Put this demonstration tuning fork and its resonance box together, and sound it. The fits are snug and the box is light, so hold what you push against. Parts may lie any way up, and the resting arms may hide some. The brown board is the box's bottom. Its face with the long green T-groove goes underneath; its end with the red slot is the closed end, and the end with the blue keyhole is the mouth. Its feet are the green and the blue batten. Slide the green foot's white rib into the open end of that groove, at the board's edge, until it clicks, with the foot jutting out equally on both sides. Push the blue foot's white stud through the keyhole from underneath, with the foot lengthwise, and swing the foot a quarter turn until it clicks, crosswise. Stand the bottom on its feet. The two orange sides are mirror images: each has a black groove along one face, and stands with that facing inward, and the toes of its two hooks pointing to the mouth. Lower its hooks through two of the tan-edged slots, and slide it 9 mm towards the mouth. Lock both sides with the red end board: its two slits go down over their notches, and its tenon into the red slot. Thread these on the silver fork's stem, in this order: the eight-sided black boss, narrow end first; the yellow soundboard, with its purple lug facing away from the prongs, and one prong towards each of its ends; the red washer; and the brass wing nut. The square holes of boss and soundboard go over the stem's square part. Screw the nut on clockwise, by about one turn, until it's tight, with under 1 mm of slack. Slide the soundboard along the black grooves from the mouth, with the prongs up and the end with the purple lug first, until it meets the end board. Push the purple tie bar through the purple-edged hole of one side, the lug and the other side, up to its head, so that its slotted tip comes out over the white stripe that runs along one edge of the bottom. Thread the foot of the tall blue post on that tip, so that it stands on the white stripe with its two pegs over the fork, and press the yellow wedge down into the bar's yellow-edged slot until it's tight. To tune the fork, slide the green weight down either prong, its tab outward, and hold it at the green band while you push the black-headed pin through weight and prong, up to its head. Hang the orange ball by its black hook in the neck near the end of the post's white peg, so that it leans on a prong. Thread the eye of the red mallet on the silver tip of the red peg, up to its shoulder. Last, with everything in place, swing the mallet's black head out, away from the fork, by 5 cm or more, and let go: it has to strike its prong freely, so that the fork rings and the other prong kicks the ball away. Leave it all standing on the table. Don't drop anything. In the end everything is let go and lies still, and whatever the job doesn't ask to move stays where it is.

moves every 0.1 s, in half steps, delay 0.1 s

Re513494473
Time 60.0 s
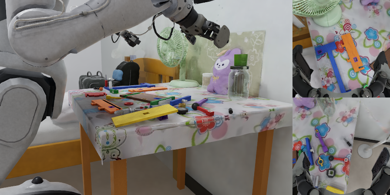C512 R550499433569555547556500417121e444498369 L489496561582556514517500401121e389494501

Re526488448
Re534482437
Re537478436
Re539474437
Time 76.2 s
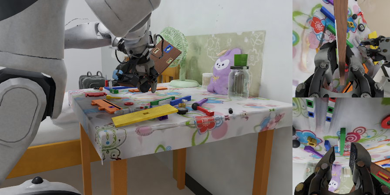C512 R501541455524594526423502564027e488480360 L500518492572554456487448415011e378491507

R495506497
R498504499
hold
hold
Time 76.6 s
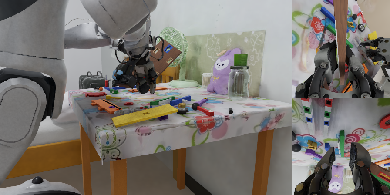C512 R500542455522594526426499567027e486481360 L500518492572554456487448415011e378491507

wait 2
R503518502
R506532506
R508550509
R513560514
R507546508
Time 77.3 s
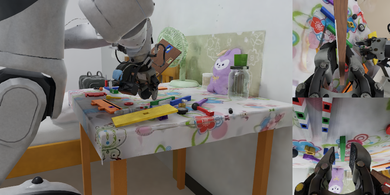C512 R502550457523594527425499567028e484482361 L500518492572554456487448415011e378491507

R501524505
R500508504500500500472e484514507
R499504502498500499472e484512504
R496502500499502502485
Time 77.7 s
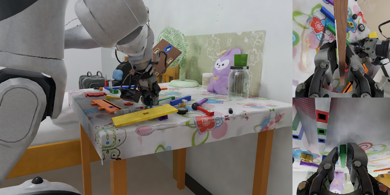C512 R503554458523594526426500567014e482485363 L500518492572554456487448415011e378491507

R496502500499500502489
R498502499499500502489
R498502499499500502489
hold
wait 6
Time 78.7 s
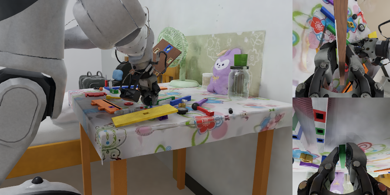C512 R503554458523594526426499567012e481485363 L500518492572554456487448415011e377491507

R498488499 L498500499506502494490
R498474499 L498498499511504488490
R512452495502494492490 L496500495524512475490
R527436490504488486490 L495498493535518463490
R552440474503472474490 L493500489545522454490
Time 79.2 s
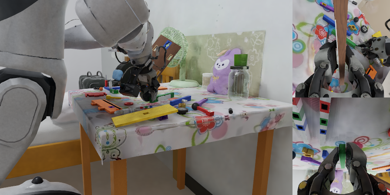C512 R502550457522594526425500566012e483484363 L501516493576550459478459411011e375490507

R573448461505460464490 L494498487552524447490
R593450447506448450490 L491502488553526448490
R601446445505438443490 L488506489553526448490
R597448452505436440490 L490504490555526444490
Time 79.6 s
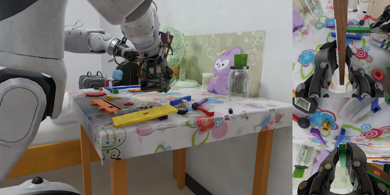C512 R517538451537584541409522536012e487473348 L501514492587530460455513412011e368487511

R592452465505436440490 L489504487556526442490
R578462492505436440490 L492502486558528443490
R573468510505436440490 L494502487558528443490
R557476538505434443490 L496502491550524450490
